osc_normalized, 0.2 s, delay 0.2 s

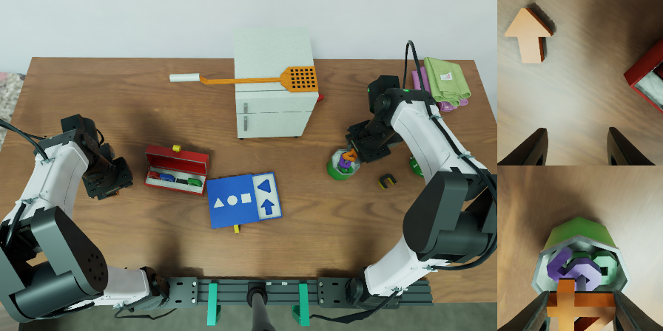R 354 -271 103, -2 1 -100, -93 -36 2, 37. L 259 364 88, -3 2 -100, 48 -88 -3, 39. Camera 67 33 794, 34 -1 -94, 0 -100 1

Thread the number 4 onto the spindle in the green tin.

[0.000, 0.000, 0.000, 0.000, -0.003, 0.005, 0.39, -0.004, 0.022, -0.082, 0.000, 0.004, 0.034, 0.13]
